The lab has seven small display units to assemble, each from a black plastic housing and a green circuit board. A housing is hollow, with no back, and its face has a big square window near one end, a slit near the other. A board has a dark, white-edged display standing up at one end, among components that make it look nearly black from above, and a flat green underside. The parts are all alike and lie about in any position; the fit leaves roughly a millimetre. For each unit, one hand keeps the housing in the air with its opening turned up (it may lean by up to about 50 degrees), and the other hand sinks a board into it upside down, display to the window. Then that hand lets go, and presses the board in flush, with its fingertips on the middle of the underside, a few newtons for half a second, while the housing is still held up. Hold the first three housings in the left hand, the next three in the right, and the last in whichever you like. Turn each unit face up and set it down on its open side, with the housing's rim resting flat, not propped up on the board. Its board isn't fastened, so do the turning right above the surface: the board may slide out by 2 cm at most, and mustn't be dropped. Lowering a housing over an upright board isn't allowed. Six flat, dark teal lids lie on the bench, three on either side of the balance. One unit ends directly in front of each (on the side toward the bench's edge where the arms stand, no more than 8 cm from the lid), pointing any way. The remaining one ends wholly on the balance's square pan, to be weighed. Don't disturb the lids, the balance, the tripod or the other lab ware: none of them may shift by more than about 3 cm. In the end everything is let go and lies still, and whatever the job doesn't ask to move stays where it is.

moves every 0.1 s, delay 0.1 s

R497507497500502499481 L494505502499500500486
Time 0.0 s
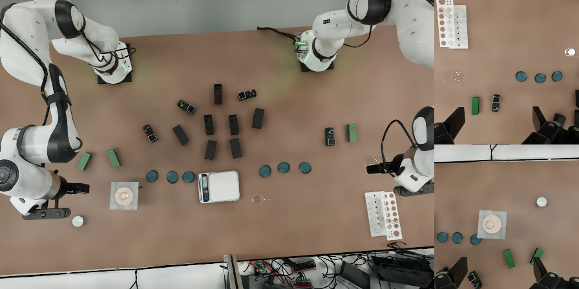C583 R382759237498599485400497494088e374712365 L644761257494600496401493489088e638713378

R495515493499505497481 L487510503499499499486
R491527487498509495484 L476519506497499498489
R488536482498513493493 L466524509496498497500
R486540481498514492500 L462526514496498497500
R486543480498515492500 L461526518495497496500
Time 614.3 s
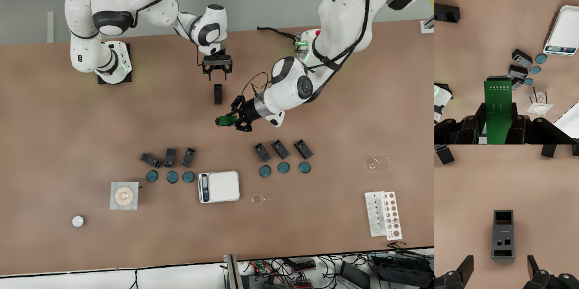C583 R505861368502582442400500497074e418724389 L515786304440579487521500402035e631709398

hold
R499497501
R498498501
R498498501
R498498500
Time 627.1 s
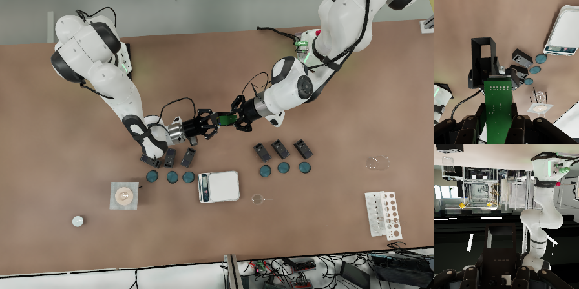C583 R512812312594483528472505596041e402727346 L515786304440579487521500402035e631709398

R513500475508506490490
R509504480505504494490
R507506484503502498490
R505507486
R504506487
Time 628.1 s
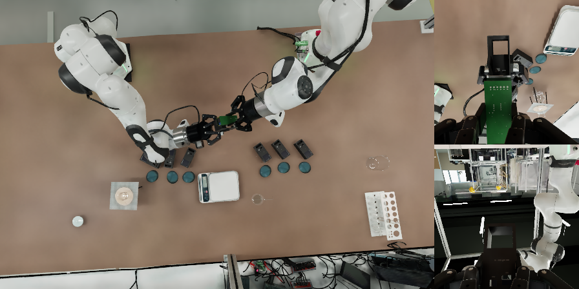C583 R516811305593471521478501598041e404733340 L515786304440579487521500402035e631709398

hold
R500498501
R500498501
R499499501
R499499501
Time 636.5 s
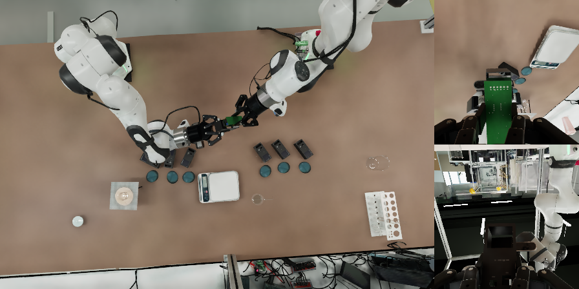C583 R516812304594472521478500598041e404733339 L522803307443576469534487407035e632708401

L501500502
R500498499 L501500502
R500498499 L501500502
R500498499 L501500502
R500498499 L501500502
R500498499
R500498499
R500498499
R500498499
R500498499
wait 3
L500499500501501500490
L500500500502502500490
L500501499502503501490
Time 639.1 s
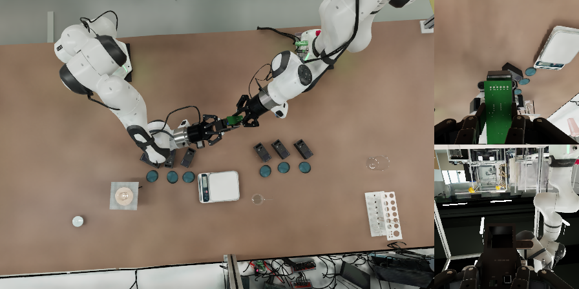C583 R516811305593471522478500597041e405733339 L523803307442577473531491405035e633708401

L497501499
L497501499
L498501500
L498501500
hold
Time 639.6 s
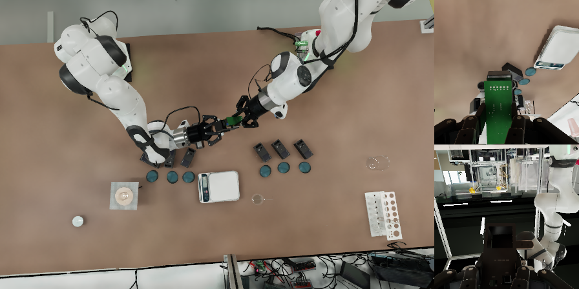C583 R516812304593471521478500598041e404733339 L522804307442577473531491405035e632709400

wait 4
L499501499501500499490
L499501499
L499502498501502498490
L498503498502502498490
L498503498502503499490
L498504498502503499490
L498504498502503499490
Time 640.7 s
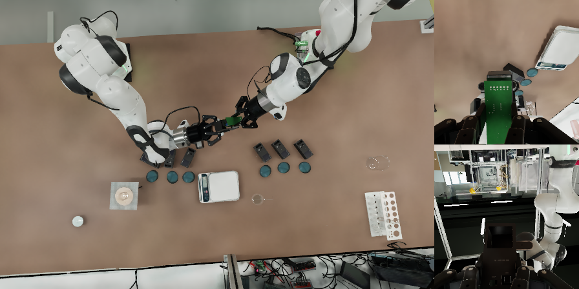C583 R516812304594472521478500598041e404733339 L522804307442578475530492405035e631709400

R501498501 L499503498
R501498501 L499503498
L500502499
L501502499
L501502499
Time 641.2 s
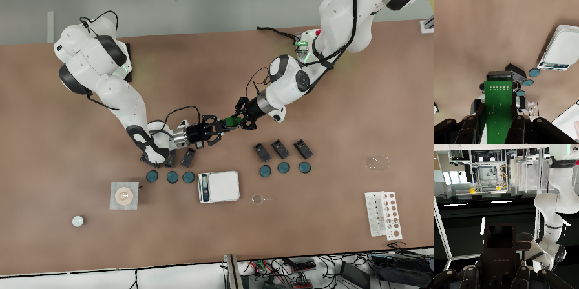C583 R516812304594472521478500598041e404733339 L521805306442578477528493404035e631709399

L501502499
L501502499
L501502499
L501502500
L502501500
hold
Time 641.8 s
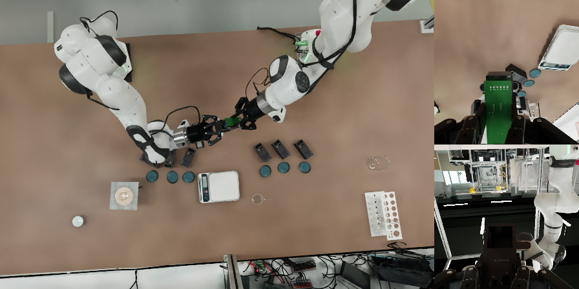C583 R516811304593471521478500598041e404733339 L521805306442578478528494404035e630709398

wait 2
L501500499501501500490
hold
L501501498502502500490
L500501497503502500490
L499501497503502500490
L499501497503502500490
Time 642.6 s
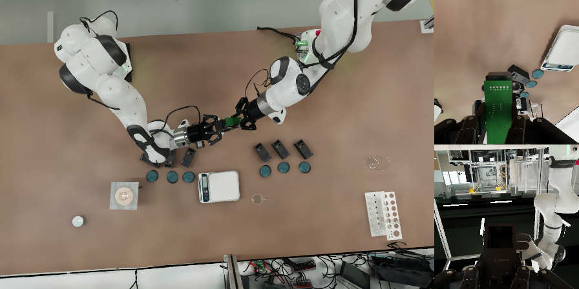C583 R517811305594472521478500598041e404733340 L521805306442579481525496403035e630709398

L498501497503502500490
L498501497503502500490
L498501496504502500490
L498501496504502500490
L498502496503501500490
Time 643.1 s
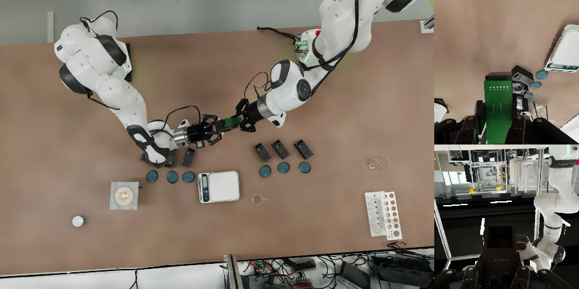C583 R517811305594472521478500598041e404733340 L521806306441580486522499402035e629709397

L497502497
L497503497
L497503498
L497504498
L496504498
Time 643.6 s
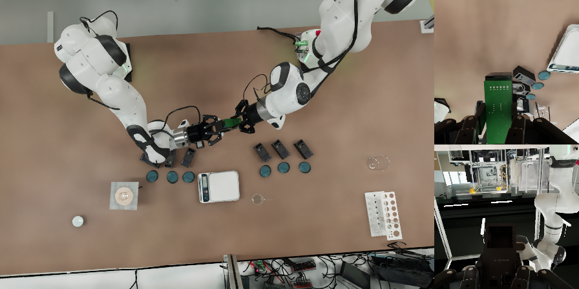C583 R516812304594472521478500598041e404733340 L520806305441580488521501402035e628709396

L496504498
L496505498
L496504498
L497503498
L497502498
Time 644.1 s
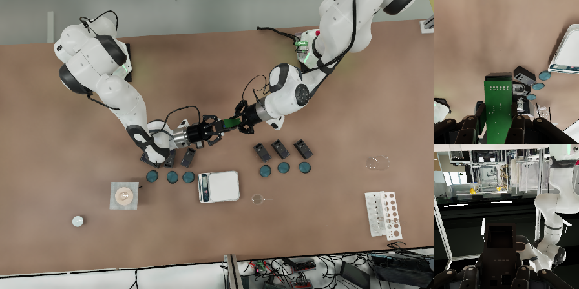C583 R516812304594472521478500598041e404733340 L520807305441580489521502402035e627709395

L498502498
L498502498
L498501498
L499501498
hold
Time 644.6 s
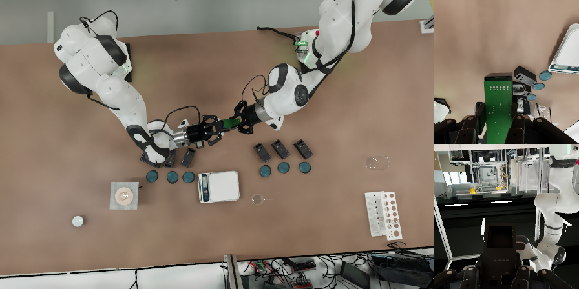C583 R516812304594472521478500598041e404733340 L519808305441580489521502402035e627709395

hold
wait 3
L500500498
L500501498
L500501498
L500501498
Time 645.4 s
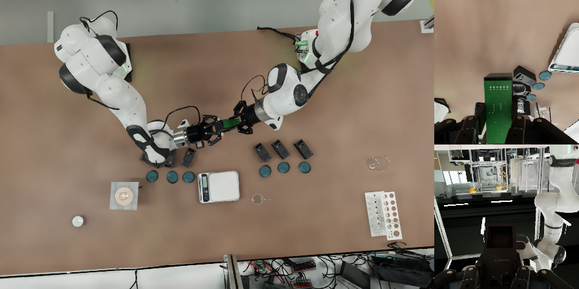C583 R516811304594471521478500598041e404733340 L519808305441580489521502402035e626709394

L500501498
L501501498500500500527
L501500498500500500527
L501500498500500500527
L501499498500500500521
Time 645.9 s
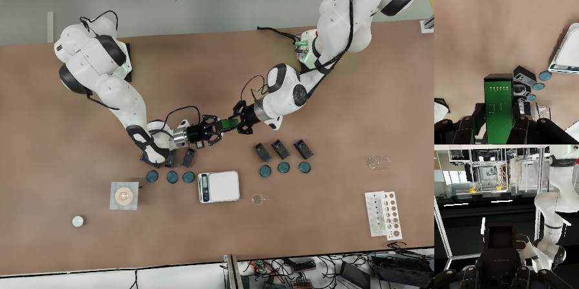C583 R516811304593471521478500598041e404733340 L518808305441580488521502402046e626709394

R500502501 L501498498499500500512
R500502501 L501497498
R500502501 L501497498
L501498498
R500502501 L501498499
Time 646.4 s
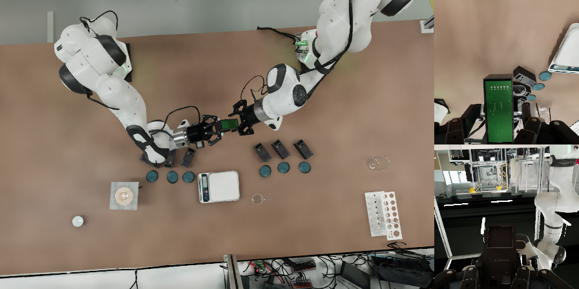C583 R516811304593471521478500598041e404733340 L518809305441580488521501402062e626709394

hold
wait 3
L503497501
L506494501
L510488503500500500460
L513484505500500501460
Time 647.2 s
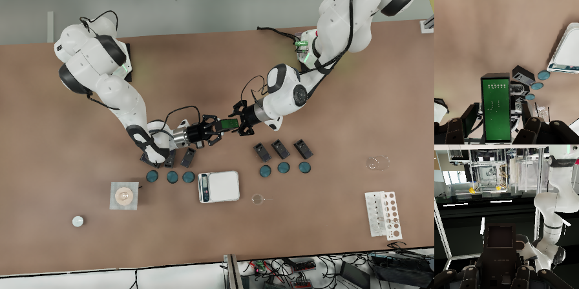C583 R516811304593471521478500598041e404733340 L519808304441580488522501402061e626709394

L514484508500500501460
L515488511501500500460
L513495513502501499460
L511499513502501499468
L509502512503501498478
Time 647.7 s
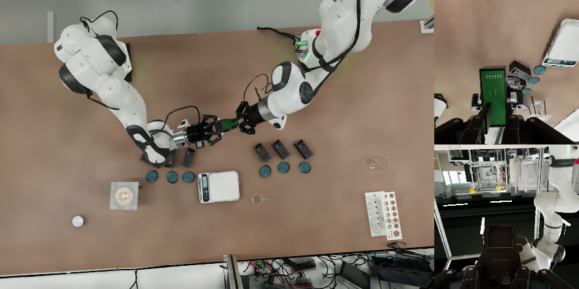C583 R516811304593471521478500598041e404733340 L521802303439578485522499403017e629709397

L508503511502501498487
L508503510502501498500
L508503509
L507502508
L505500506
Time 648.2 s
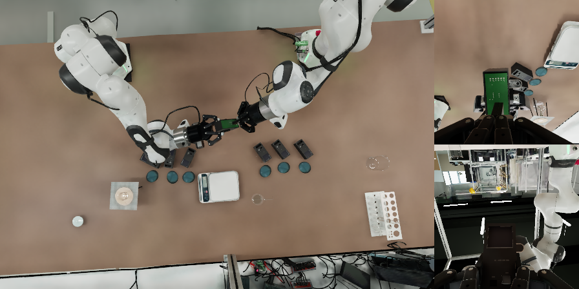C583 R516812305593471521478500598041e404733339 L522803305440579486521499402000e630709397

L503499503
hold
hold
hold
L499501498
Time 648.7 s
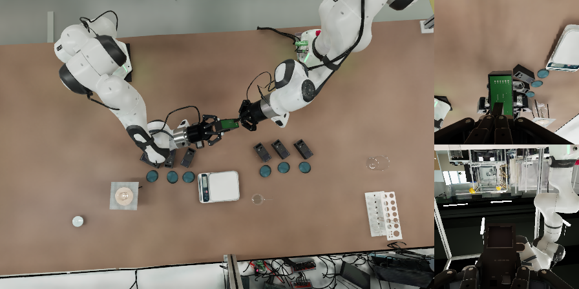C583 R516812305593471521478500598041e404733339 L523803306440579487521501402000e632709398

L499501498
L499501498
L499501498
L499501498
L499501498
L499501499
L499501499
L499501499
L499501499
L498501499
L498501499
hold
L498500499
L498499499
L498498499
L498498499
L498499499
hold
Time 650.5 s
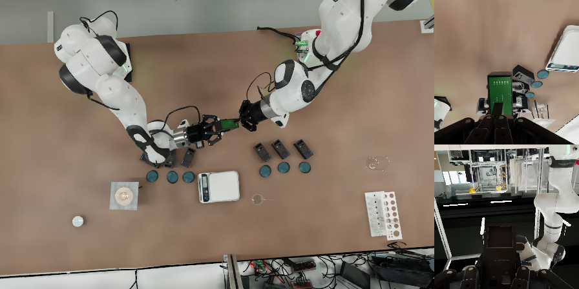C583 R516812305593471521478500598041e404733339 L523803306440579488521501402000e632709398

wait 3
L499501499
L498503499
L495507499
L492510498
L490511497
L489511496
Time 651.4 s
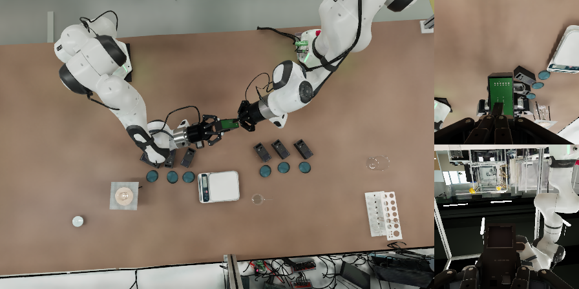C583 R516812305593471521478500598041e404733339 L522805306441580488521501402000e630709397

L490510496
L491509496
L492507496
L492506496
L493506496
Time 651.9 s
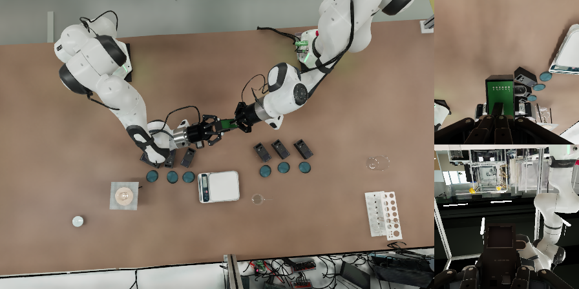C583 R516812305593471521478500598041e404733339 L519809306441580489521501402000e627709395

L493506496
L494505497
R500498501 L493505498
R501497501 L494504498
R501497502 L494504499
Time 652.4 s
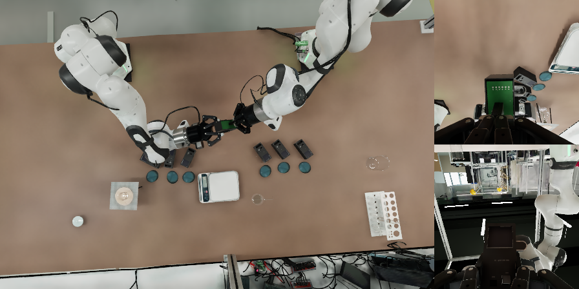C583 R516812304594472521478500598041e404733339 L518810305441580488521501402000e625710394

R501496502 L494504499
R501496502 L494504499
R501496502 L494504499
R501496502 L495504500
R501496502 L495504500
R501496503 L495504500
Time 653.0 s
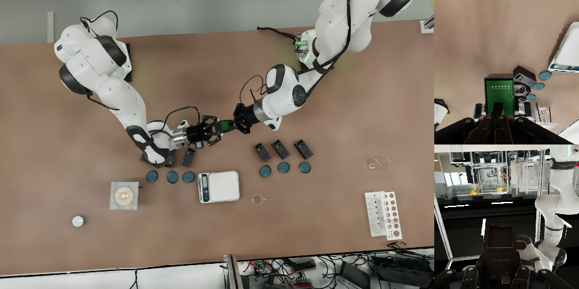C583 R516812304594472521479500598041e404733339 L518810305441580488521501402000e625710394

R501496503 L495504500
R501496503 L495504500
R501496503 L495504500
R501496503 L495504500
R501496503 L495504500
R501496503 L495504500
R501496503 L495504500
R501496503 L495504500
R501496503 L495504500
R501496503 L495504500
R501496503 L499499501
R501496503 L502495502
R501496503 L511484504500499501540
R501496502 L520474506500499501540
R500497503 L532467510500499500540
R498501501 L543465516501499500540
R496504501500499501490 L546469518502499500540
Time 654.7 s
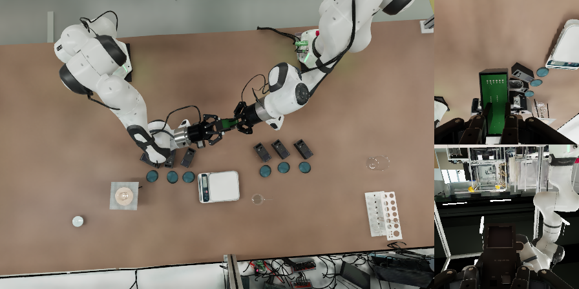C583 R517810305593470522477500597041e405733339 L520804304440579486521499402024e628709396

R492505504500496502490 L552474525502500500539
R489506508499493503490 L555478529502500499531
R487507511499491504490 L557480531502500499522
R488507506500493504490 L547486527502499499513
R485506508501491504490 L548486528
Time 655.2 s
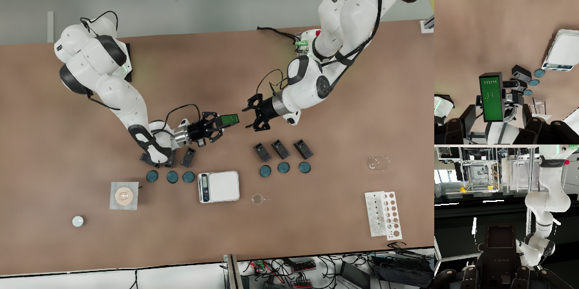C583 R516810309592471528472502596041e405733339 L532796307439579487521500402064e640709404

R483506512501488505490 L549487529
R481506517500485506490 L553486530
R484506511500488505490 L546488526
R483506511500488506490 L547487527
R482506512500486506490 L549487528
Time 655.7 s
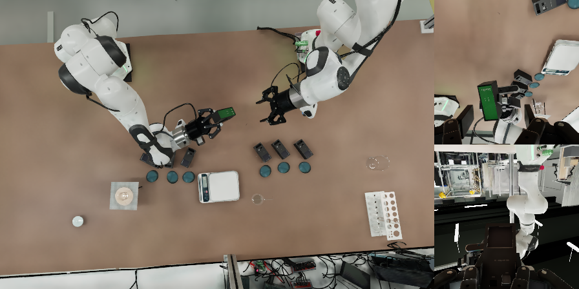C583 R512811316587474542457502590041e404733339 L546789313439578488521501402069e652711416

R480506515499484506490 L553487529
R484506510499488506490 L545490525
R484507510499487506490 L546489526
R482508512498486507490 L547490527
R480508513498484507490 L549490527
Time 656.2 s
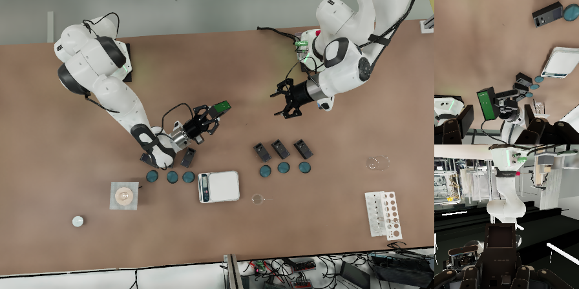C583 R508812323579479557442502581041e404733339 L559783318439578488521501402069e660716427

R477509514496481508490 L547491526e516528549
R474509516495478509490 L542492525e512527546
R472511514493476510490 L531497520
R471512512492476511490 L521502516
R470513508492476512490 L514506512499500497500
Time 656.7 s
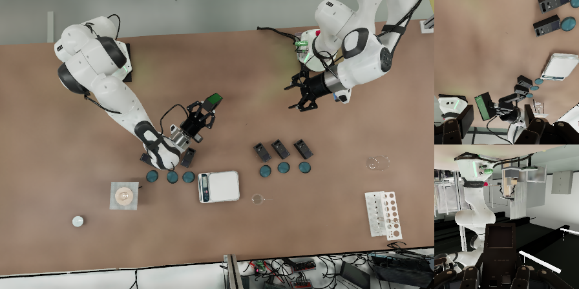C583 R499813331563490577422503563041e404733339 L570778323438577488521502402069e665722438

R470514504491476513490 L511509510499500497500
R469515500491476513490 L510509509500500496500
R470516496490477513490 L510508508499500497500
R470516492489477513490 L509506507
R469516488489477514490 L506503506
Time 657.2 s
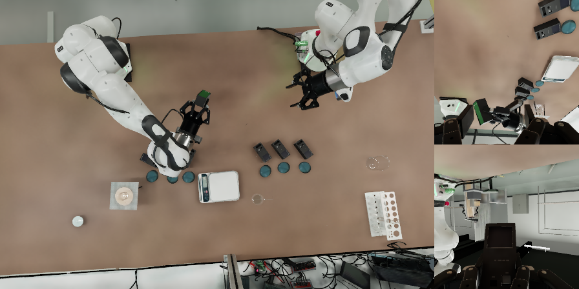C583 R488815335536507593407499537041e406734339 L572779325439578488521502402069e665724440

R469516485489478514490 L504501504
R470516482488478514490 L501500502
R470517478488478515490
R470517476487478515490
R471516473487478515490 L498500499
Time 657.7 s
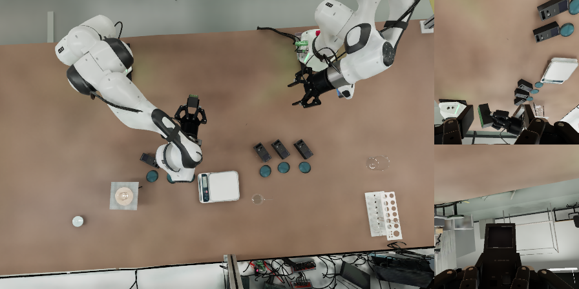C583 R477818333506526596401489509041e410737339 L574780327440579487521500402069e666725443

R472516471487479515490 L498500498
R473516469487479515490 L499500498
R474516467487479515490 L499500498
R475516465487479515490 L499500498
R476516463487479515490 L499500498
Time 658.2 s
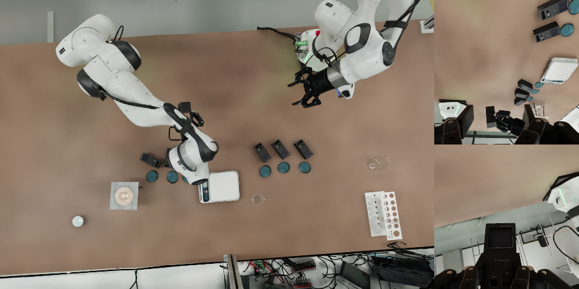C583 R467822325475541588405474485041e415741339 L574780327440579487521500402069e666725443

R478516461486479514490 L499500498
R479516460486479514490 L499500498
R480515459487478513490 L499499498
R480515459487478513490 L499498498
R482515458488477512490 L499497498
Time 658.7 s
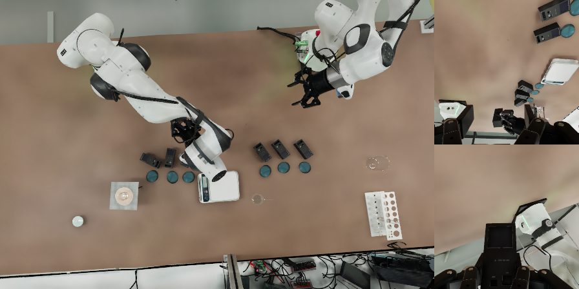C583 R459826314446549569417455468041e423748339 L574780327440579488521501402069e666725443

R484514457488477512490 L499497498
R486513457488477512490 L499498499
R488513456488477512490e519524504
R490513456488477512490e518522506
R493514455488477510490
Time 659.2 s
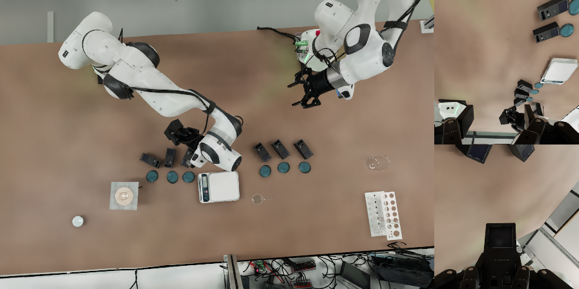C583 R454829301423548541436437455041e430754342 L574780326440579487521501402069e665725443

R496516455488477509490
R499516455488476509490
R501516456489475509490
R502516457489475509490
R504515458489474508490
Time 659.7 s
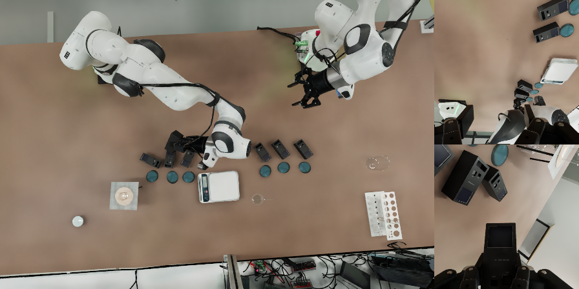C583 R455834287410544509458423452041e435758346 L574780326440579487522501402069e665725442

R505514458489474508490
R508513459490474507490
R511512460490474507490
R513511462491475506490
R513510466492477506490
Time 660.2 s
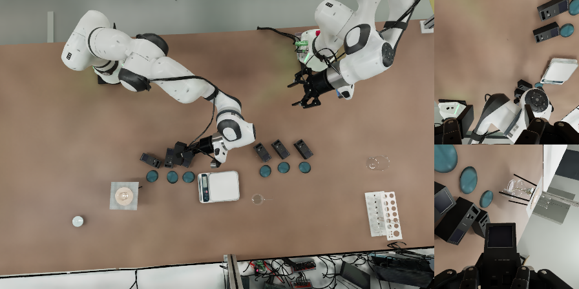C583 R461839274410536474478414455041e438759352 L574780326440579487521501402069e665725442

R511508472493481505490
R509507476494484504490
R507506480495488503490
R504506482495490502490
R503505484496492502490
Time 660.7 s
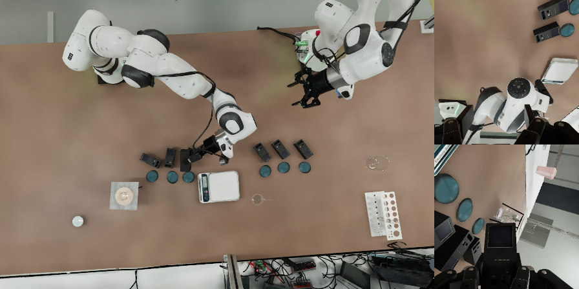C583 R467841267416530454490410458041e440759355 L573780326440579487521501402069e666725442

R502505485496492502490
R502505486497493502490
R502505487497493502490
R501505488497493502490
R499505489497495502490
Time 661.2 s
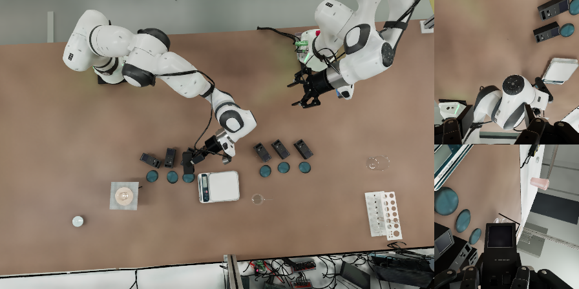C583 R470841264421528446494408461041e440759356 L573780326440579487521501402069e666725442

R496504491498496502490
R495504492499498501490
R494503492
R494503492
R494503493
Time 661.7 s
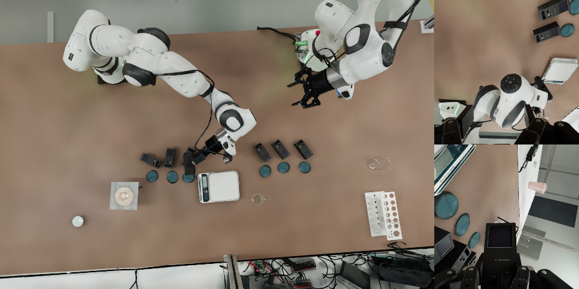C583 R471842263422527444495408462041e441759356 L573780326440579487521501402069e666725442

R495503494
R497502496
R499501499
hold
hold
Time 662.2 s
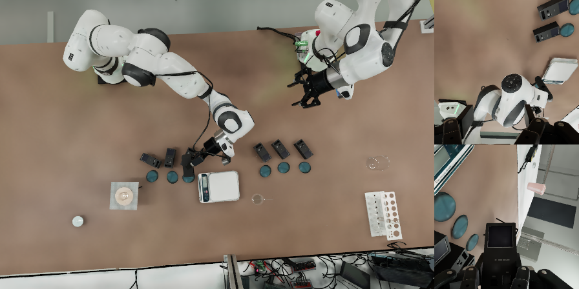C583 R469843261422526443496407462041e440759356 L573780326440579487521501402069e666725442

hold
hold
hold
R512502492496492500490
R525506484493485500490
R536509481491479500490
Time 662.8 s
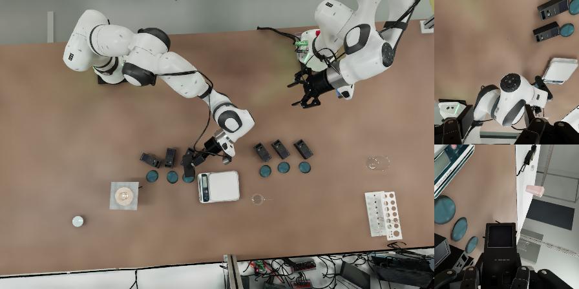C583 R470843261424526441497407463041e441759357 L573780326440579487521501402069e666725442

R542512482490478499490
R532510488492483499490
R533510488492484499490
R536509486492483498490
R532508486493485498490
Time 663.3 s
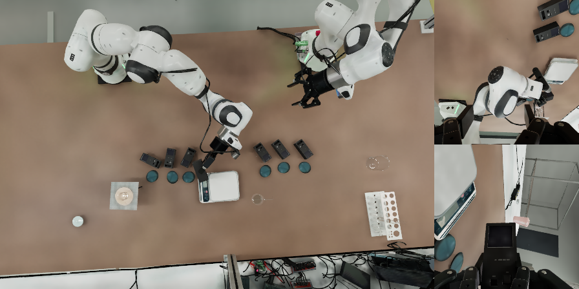C583 R485846254443519420504403475041e443761360 L573780326440579487521501402069e666725442

R535509486493485498490
R538510486492484497490
R535509488493485497490
R538510488492485497490
R541509487491485496490
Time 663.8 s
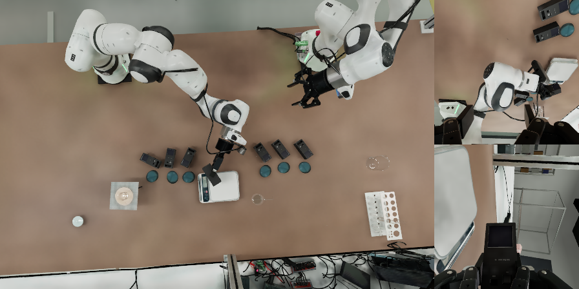C583 R498848250462513408505401484041e444764361 L573780326440579487521501402069e666725442

R533507489493488497490
R533508489493489497490
R532507490493490497490
R529506490494491497490
R527507491495492497490
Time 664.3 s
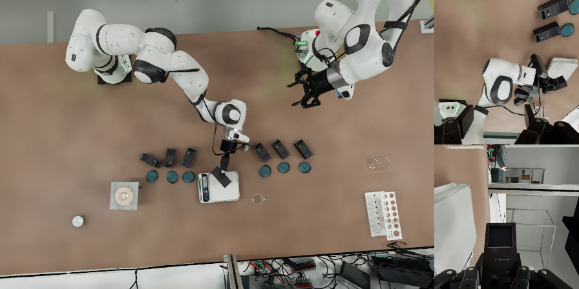C583 R508850248476507403504400492041e446768362 L573780326440579487521501402069e666725442

R524507491496493496490
R522506491497494496490
R520505492497495497490
R515504493498496498490
R512506494500497496490
